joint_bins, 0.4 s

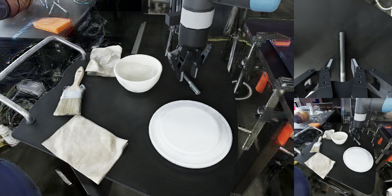R joints -204 -59 140 -172 -90 38, 401 -34 24, 0 0 -100, -89 -46 0, 36. Camera 457 457 393, 10 -71 -70, -99 -12 -1

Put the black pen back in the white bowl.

128 126 128 129 128 127 0
